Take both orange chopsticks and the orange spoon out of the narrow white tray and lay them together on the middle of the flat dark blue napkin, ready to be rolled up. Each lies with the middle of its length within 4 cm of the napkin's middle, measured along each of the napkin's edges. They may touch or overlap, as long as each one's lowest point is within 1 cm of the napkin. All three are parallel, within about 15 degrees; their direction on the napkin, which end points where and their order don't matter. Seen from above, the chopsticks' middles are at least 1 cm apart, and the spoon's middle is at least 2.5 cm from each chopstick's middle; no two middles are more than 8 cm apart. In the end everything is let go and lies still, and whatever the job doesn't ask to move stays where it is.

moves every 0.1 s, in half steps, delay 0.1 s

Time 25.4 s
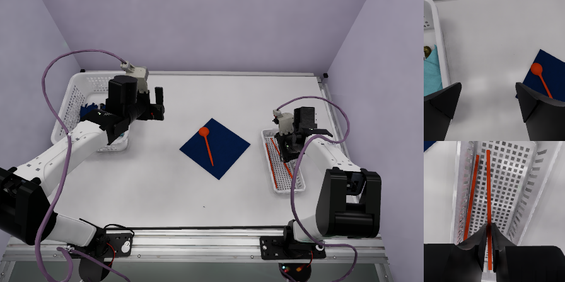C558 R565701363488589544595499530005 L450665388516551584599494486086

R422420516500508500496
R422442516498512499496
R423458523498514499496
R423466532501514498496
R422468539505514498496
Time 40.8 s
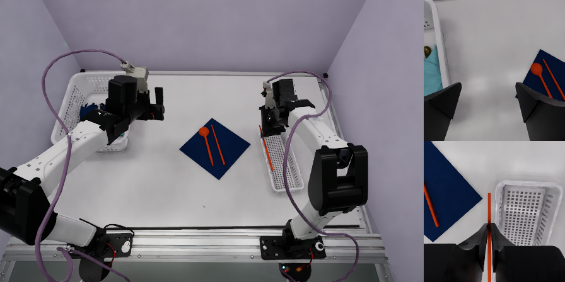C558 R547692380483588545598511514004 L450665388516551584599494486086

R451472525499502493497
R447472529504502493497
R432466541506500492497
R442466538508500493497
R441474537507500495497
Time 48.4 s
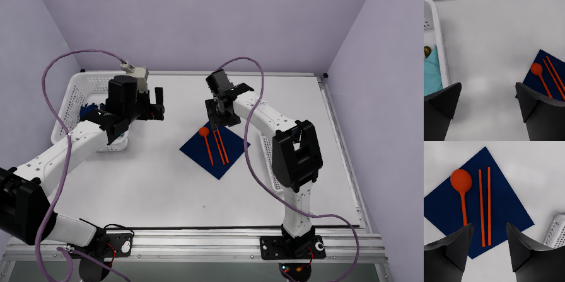C558 R511692389491589544597498524049 L450665388516551584599494486086

R501492503
R501494503
R500498504
R499500502
hold
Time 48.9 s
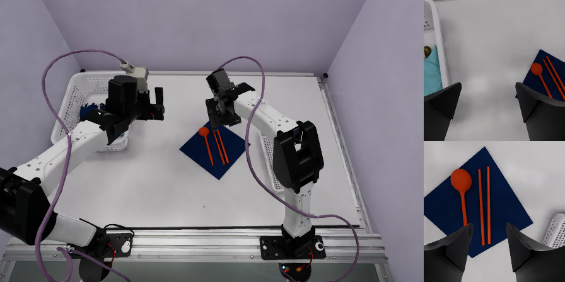C558 R512691388491589545597498523049 L450665388516551584599494486086

hold
hold
hold
hold
hold
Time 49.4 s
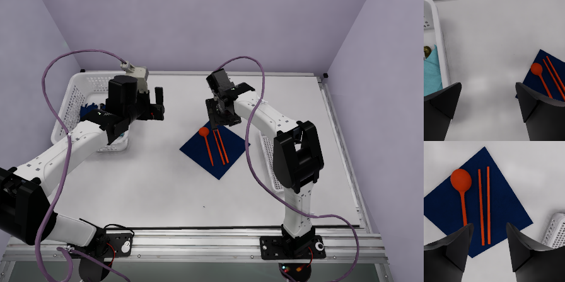C558 R512691388491589545597498523049 L450665388516551584599494486086

hold
hold
hold
hold
hold
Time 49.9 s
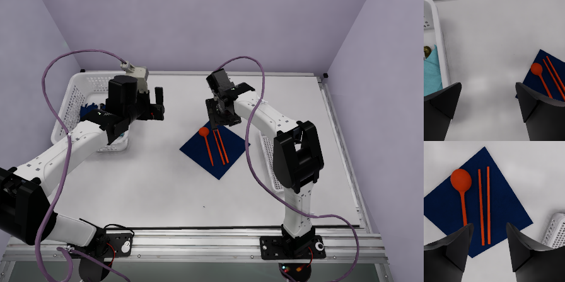C558 R512691388491589545597498523049 L450665388516551584599494486086

done
